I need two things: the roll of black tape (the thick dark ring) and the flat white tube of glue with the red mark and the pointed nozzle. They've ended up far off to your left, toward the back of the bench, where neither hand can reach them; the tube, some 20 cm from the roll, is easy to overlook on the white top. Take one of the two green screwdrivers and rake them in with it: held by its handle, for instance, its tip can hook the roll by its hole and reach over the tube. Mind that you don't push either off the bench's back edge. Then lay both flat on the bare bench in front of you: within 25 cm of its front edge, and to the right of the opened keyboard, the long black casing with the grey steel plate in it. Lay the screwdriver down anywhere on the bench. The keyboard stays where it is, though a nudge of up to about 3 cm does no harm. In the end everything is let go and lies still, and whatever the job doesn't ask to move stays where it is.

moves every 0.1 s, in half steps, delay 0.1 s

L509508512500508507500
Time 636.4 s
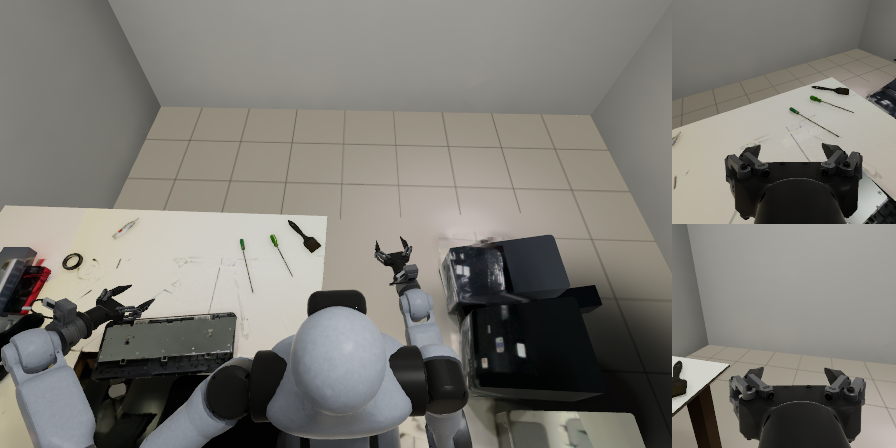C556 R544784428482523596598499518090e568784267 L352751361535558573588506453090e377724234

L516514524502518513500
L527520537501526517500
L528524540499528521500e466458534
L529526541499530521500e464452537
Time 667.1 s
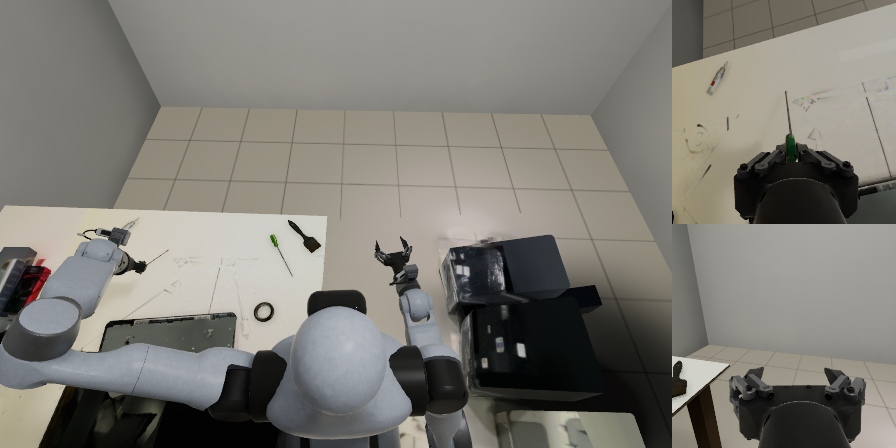C556 R544784428482523596598499518090e568784267 L331772390483591538596524484015e371652293

L448512546505484508490
L448512548505484508490e500518556
L449512551507484509490e506512564
L446512547504484509490
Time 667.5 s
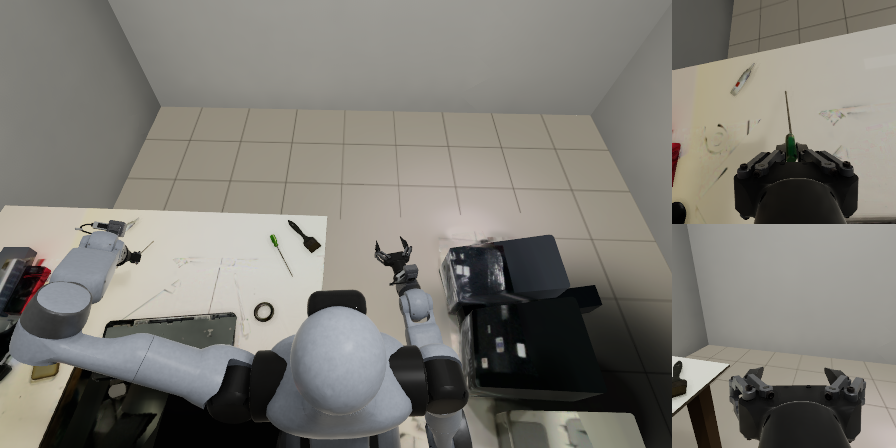C556 R544784428482523596598499518090e568784267 L321774400474588540595530497015e370656302

L448514546505484508490
L447512550507484509490
L450514549505486508490e513524568
L450514549505486508490e521522575
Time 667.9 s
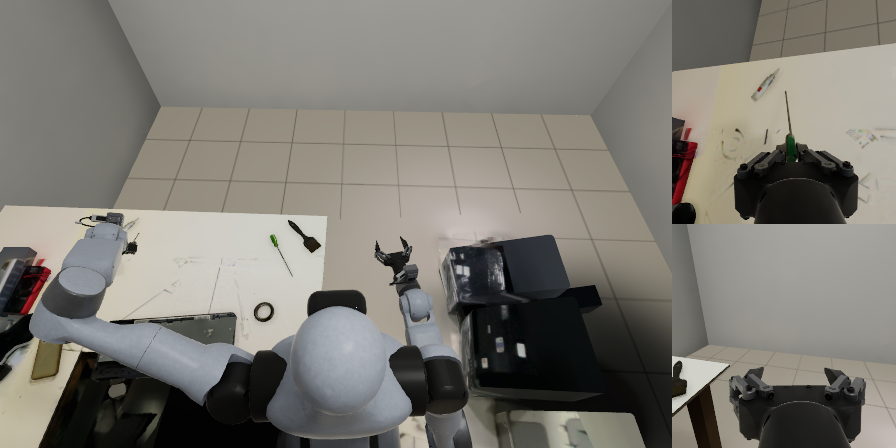C556 R544784428482523596598499518090e568784267 L311776410464585539593535510015e371662313

L445510549504486509490
L451512543503488506490
L459508538503490506490
L466506534503492506490
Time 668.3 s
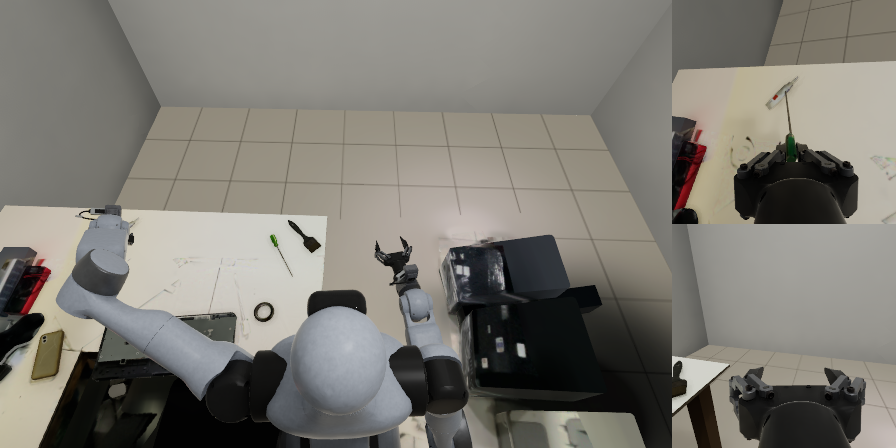C556 R544784428482523596598499518090e568784267 L301779419457582538590538520015e374667326

L482504519501494503490
L485504514501496503490e515510530
L483502518502496504490e518510532
L481504512
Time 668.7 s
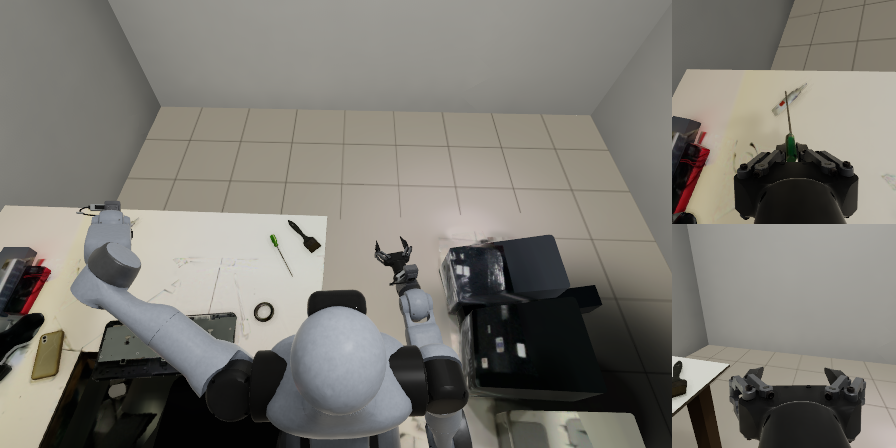C556 R544784428482523596598499518090e568784267 L298780424454580538589539524015e376671332

L482504508501496503490
L488502509
L491500511
L491502511499498502490
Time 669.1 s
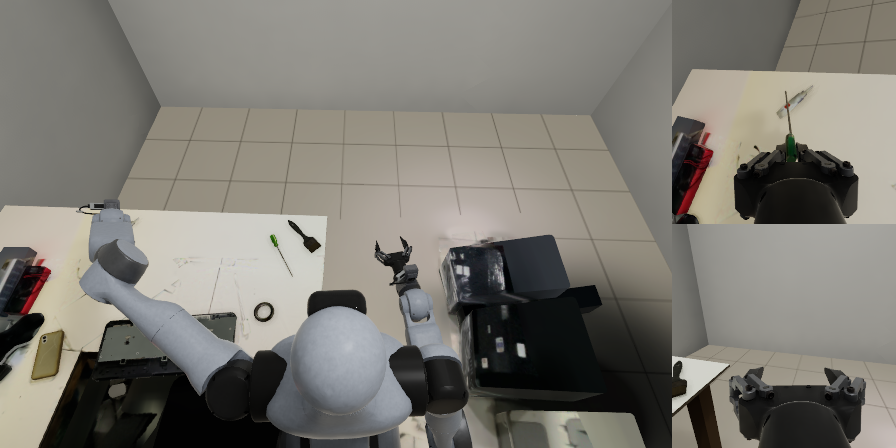C556 R544784428482523596598499518090e568784267 L295780426452579537588541526015e377674336

L490502508e513508522
L492502509501498503490e514506520
L491500504
L494502499
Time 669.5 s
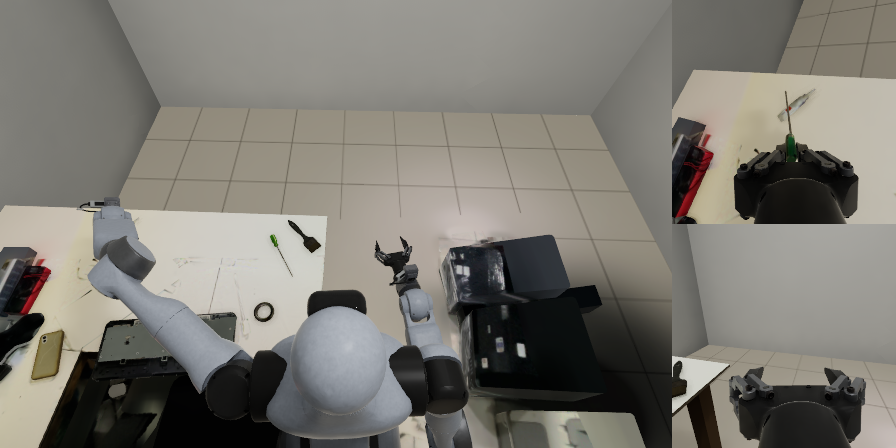C556 R544784428482523596598499518090e568784267 L294781428451579537587541528015e379675339

hold
hold
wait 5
L500516500
L503534499
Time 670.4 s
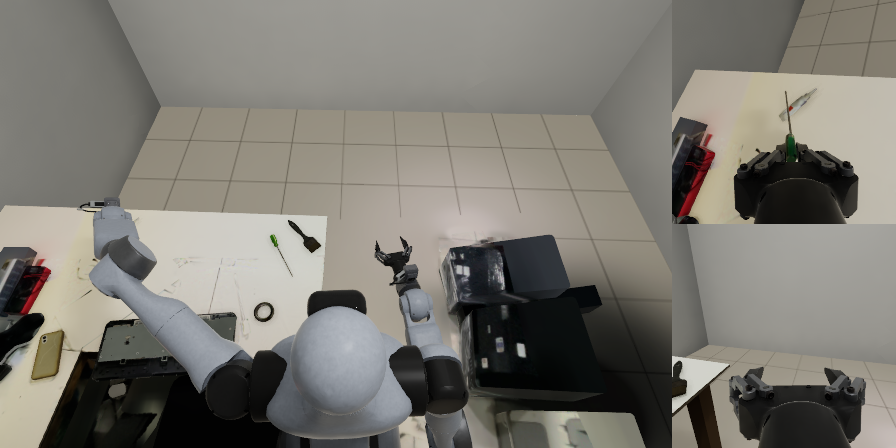C556 R544784428482523596598499518090e568784267 L293781428450579536586542528015e379676339

L504540498
L503534499
L515518490
L528506480
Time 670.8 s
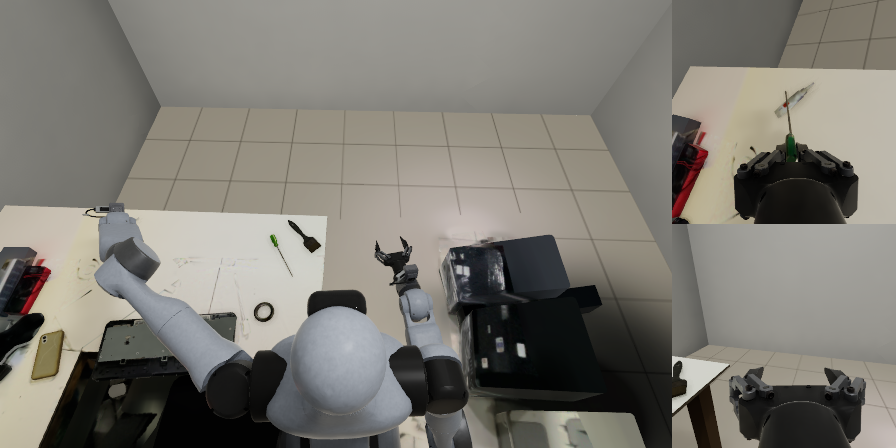C556 R544784428482523596598499518090e568784267 L293788427450579536586542528015e379679340

L545502466
L553504457
L561506455
L565506457
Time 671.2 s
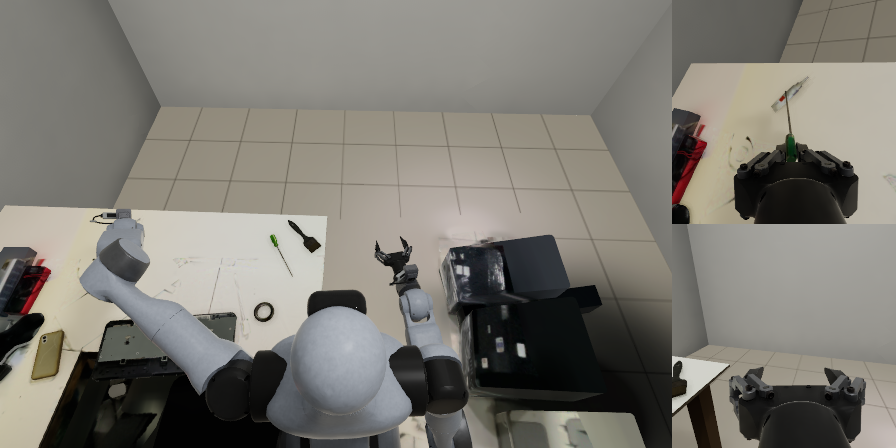C556 R544784428482523596598499518090e568784267 L301787421449578537586543528015e378671335

L569506462
L573506467
L570506472
L562506478
